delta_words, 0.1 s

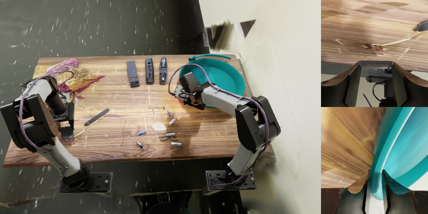R 225 807 480, 20 87 44, 35 -49 80, 17. L -417 814 348, 0 99 -15, 98 3 22, 51. Camera 876, 2 87 49, 100 -2 0

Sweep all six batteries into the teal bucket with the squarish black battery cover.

R up 39 near 4 tipaway 5 tipright 2 close 17 L right 5 up 14 away 10 tipaway 8 ccw 3 tipleft 1 close 41
